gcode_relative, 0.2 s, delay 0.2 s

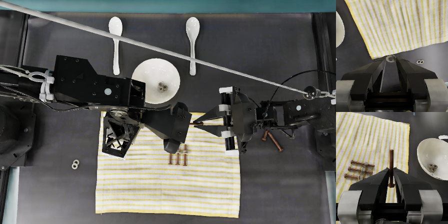R 7 -64 107, 1 88 -47, 97 10 21, 4. L -18 106 155, 0 10 -100, -97 23 3, 14. Camera -162 6 797, 27 1 -96, 2 -100 -1

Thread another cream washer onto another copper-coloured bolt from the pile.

T1 G91 G1 X-0.6 Y15.8 Z-2.2 A4.5 B1.6 C-0.1 S0.0
T2 G91 G1 X2.8 Y-7.5 Z0.9 A0.2 B0.2 C2.0 S0.0
